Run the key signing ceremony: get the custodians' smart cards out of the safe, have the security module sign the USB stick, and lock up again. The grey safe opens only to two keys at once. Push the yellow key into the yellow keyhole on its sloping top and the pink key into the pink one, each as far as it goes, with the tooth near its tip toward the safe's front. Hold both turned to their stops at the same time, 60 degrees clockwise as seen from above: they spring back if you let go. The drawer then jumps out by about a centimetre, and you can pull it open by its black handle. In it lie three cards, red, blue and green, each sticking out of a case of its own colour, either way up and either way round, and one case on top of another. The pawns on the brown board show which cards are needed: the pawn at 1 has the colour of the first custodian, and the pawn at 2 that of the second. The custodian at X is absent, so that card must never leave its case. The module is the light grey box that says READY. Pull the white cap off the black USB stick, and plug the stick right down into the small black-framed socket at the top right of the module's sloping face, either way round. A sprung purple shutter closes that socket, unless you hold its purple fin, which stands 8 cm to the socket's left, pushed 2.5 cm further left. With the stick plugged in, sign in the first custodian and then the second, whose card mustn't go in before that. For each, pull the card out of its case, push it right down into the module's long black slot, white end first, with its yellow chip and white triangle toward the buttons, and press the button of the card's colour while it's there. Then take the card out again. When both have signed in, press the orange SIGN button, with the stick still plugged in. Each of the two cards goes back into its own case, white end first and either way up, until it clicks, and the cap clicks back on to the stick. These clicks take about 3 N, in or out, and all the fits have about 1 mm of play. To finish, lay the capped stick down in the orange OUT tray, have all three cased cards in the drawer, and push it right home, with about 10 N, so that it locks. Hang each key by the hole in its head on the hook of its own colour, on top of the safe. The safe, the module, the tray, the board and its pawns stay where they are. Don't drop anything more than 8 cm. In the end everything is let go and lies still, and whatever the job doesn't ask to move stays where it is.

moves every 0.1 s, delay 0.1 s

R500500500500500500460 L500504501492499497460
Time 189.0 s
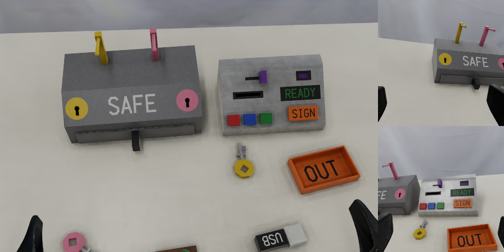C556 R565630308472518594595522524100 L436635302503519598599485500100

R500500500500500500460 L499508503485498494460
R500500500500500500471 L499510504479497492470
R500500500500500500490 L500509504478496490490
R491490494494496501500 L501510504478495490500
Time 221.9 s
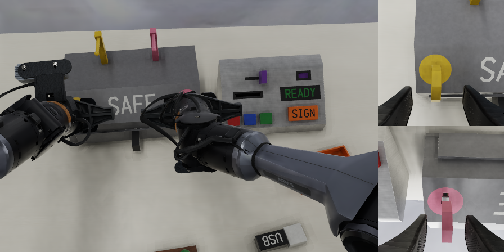C556 R500656367493565576400499492035 L449655360496578563600499508049

R500503504 L498506510
R501502502 L498505510
L498504509
L498501507
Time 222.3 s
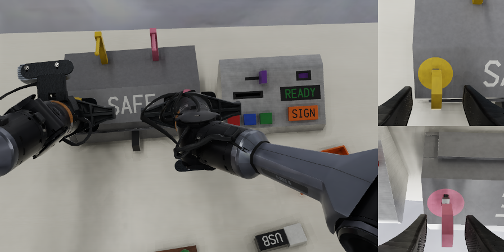C556 R500656368493565576400499491035 L448657362496578563600499509049

L498500505
L498499504
L498499504
L498499504
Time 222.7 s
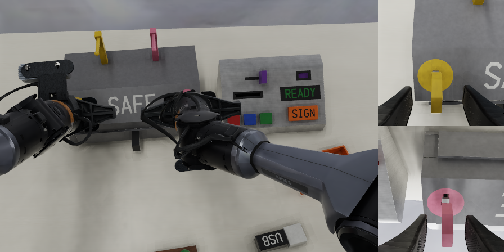C556 R500656368493565576400499491035 L448657363496578563600499509049

L499499503
hold
hold
hold
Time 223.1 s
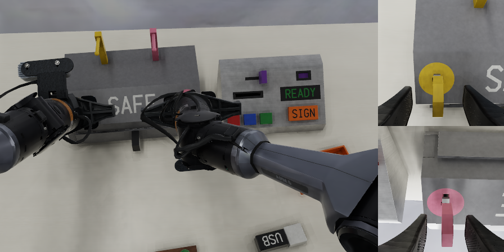C556 R500656368493565576400499491035 L448657363495577563600499508049

hold
R500500500500500500465 L499500500499500500460
R500500500500500500465 L499500500499500500460
R500500500500500500480 L500501500500501501465
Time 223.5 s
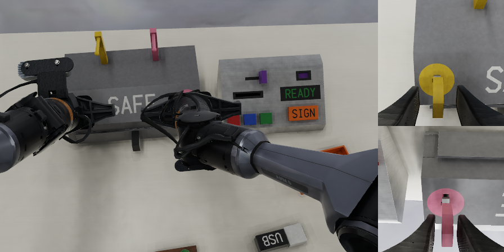C556 R500656368493565576400499492015 L448657364495577563600499508025

R500500500499500500492 L500501499499500501484
R500500500500500500493 L499501499499500500492
R500500500500500500493 L499501499500500500492
L499501499500500500492
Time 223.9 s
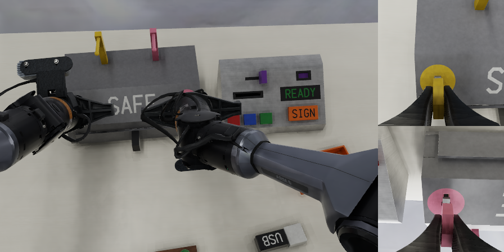C556 R500656368493565576400499492009 L448657364495577563600499508009

R500500501498506504493 L500501499498505505492
R500500501496512509493 L499501500496512510492
R500499502494517513493 L498500501494517514492
R499500502494519515493 L498500501494518514492
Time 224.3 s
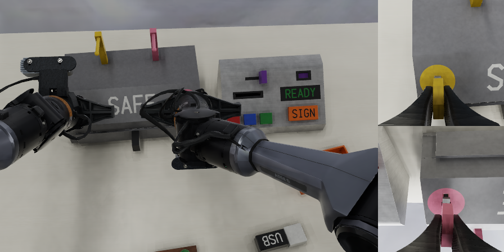C556 R500656368495566575400494498009 L448657364495578562600505501009

R498500501495519516493 L499500501495518514492
R499500500496520516493 L499501500496518515492
R498500500497520515493 L499501500497519515492
R498501499498520515493 L499501500498519515492
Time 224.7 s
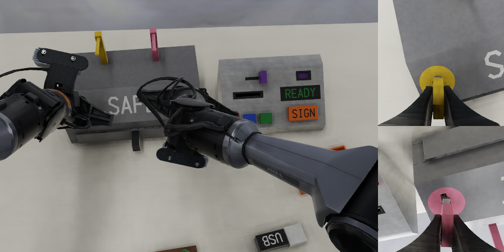C556 R500656369500570571404480519009 L448656364496581558596519480009

R498501499498520515493 L498501500498520515492
R498501499499520516493 L498501500499519515492
R498501499499520516493 L498501500499519515492
R498501499499520516493 L498501499499519515492
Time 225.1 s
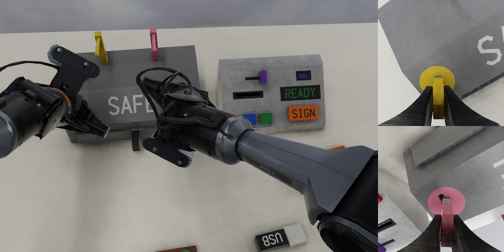C556 R500656369504572570414467539009 L448656364496582557586532460009

R498501499499521516493 L498501499499520516492
R498501499499521516493 L498501500499520516492
R498501499499521516493 L498501500499520516492
R499501500499521516493 L498501500499520516492
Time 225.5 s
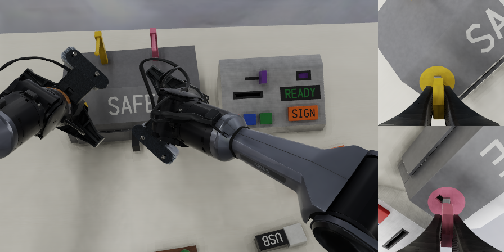C556 R500656369508574567431455557009 L448657364496582557569544442009

R500501500499521516493 L498500500499520516492
R500501500499521516493 L498500500499520516492
R500501500499515511493 L497500500499513511492
R500501500499509507493 L497500500500507506492
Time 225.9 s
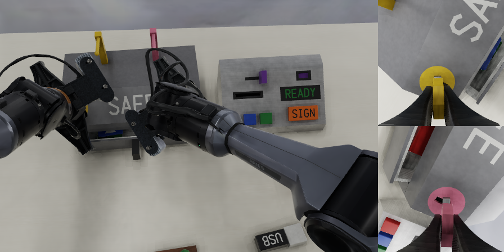C556 R500656368511576564451447570009 L448657364496582557548552429009

R500500501499505504493 L497500500500503503492
R500501501500504504493 L497500500500503503492
R500501500500504504493 L498500500500503503492
R499501501500504504493 L497500500500503503492
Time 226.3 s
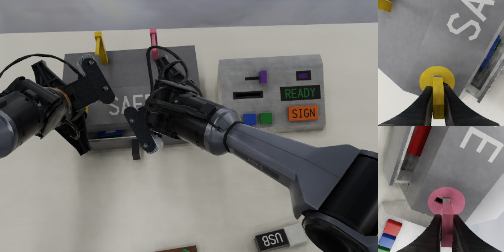C556 R500656368511576564454447571009 L448657364496582557546552428009

R499501501500504503493 L498500500500503503492
R500500501500503503493 L498500500500503503492
R500500500500503503493 L498500500500502502492
R500501500500502502493 L498500500
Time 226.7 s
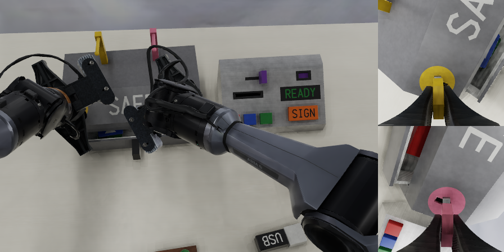C556 R500656368512576564455447572009 L448657364496582557545552428009

R500500501 L498500500
hold
hold
R498499500501495497493 L498500500500495497492
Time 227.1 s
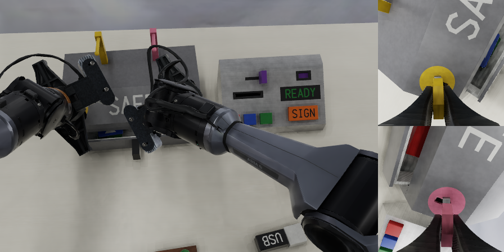C556 R500656368512576564456447572009 L448657364496582557545553428009

R497499499501488492493 L499500500500489492492
R497499499501482488493 L499499500500483488492
R497499499501478485493 L499499500500478484492
R497499499501474482493 L499499500501475481492
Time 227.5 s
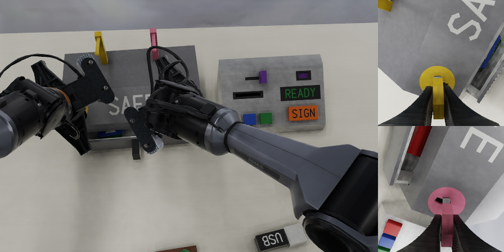C556 R500656368511576564452447570009 L448657364496582557549551430009

R497499499502472480493 L499499499501474481492
R497499499502471479493 L500499499500473480492
R498499500502471478493 L500499499500473480492
R498499500502471478493 L500499499500473480492
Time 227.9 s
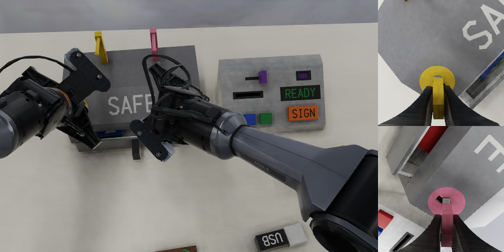C556 R500656368507574567433454558009 L448657364496582557569544442009

R498499500502471478493 L500499499500473480492
R498499500502472478493 L500500499500473480492
R498499500502472478493 L500500499500473480492
R498499500502471478493 L501500499500473480492
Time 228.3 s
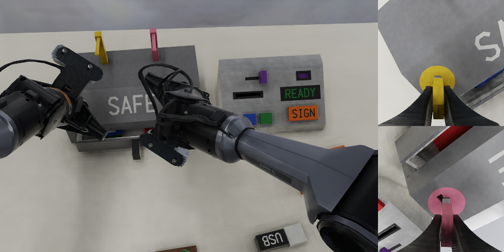C556 R500656369504572569417464542009 L448656364496582557585533459009

R498499500502471478493 L501500499500473480492
R498499500502471477493 L501500499500473480492
R498499500502471477493 L501500499500473480492
R498499499503471478493 L501500499500474480492
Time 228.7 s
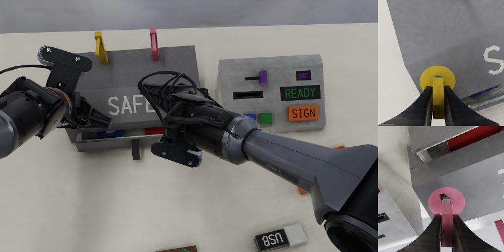C556 R500656369500571570406477523009 L448656364496582557596520479009

R498499499503471478493 L501500498500474480492
R498499499503477482493 L502500498500479484492
R498499499502483486493 L502500498500485488492
R498499499502487489493 L502500498500489491492
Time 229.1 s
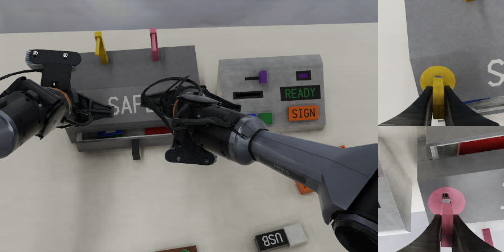C556 R500656369496571571401489505009 L448656364496582557600508497009

R498499499502489490493 L502500498500491493492
R498500499502489491493 L502500498500492493492
R498499499502489491493 L502500498500492494492
R498499499501491492493 L502500498500494495492
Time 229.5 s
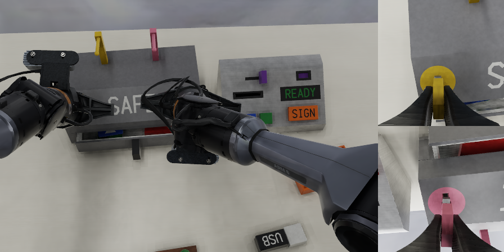C556 R500656369495570571400491502009 L448656364496582558600506500009

R499499500501493494493 L502500499500495495492
R499499500501496496493 L502500499500497497492
R499500499500498498493 L501500499500498498492
hold
